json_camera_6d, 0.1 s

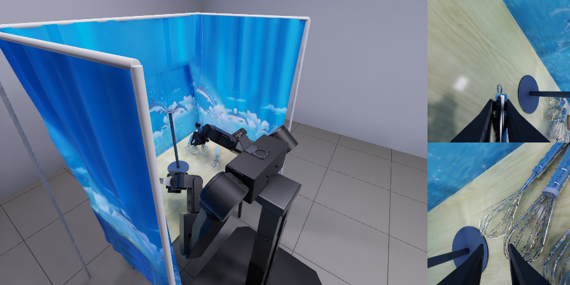R -130 8 1351, -64 52 57, 70 9 71, 30. L -231 206 1062, -55 20 81, 4 -96 26, 16. Base. Camera 871, 0 -83 -56
{"right": {"position": [-0.130, 0.008, 1.351], "rotation": [-0.313, -0.852, 0.419, 0.703, 0.089, 0.705], "gripper": 0.030}, "left": {"position": [-0.231, 0.206, 1.062], "rotation": [-0.834, -0.174, -0.524, 0.036, -0.964, 0.263], "gripper": 0.016}, "base": [0.000, 0.000, 0.000]}

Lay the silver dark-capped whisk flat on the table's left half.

{"right": {"position": [-0.138, 0.003, 1.369], "rotation": [-0.279, -0.855, 0.437, 0.751, 0.090, 0.655], "gripper": 0.031}, "left": {"position": [-0.258, 0.204, 1.062], "rotation": [-0.830, -0.242, -0.503, 0.062, -0.936, 0.347], "gripper": 0.000}, "base": [0.000, 0.000, 0.000]}
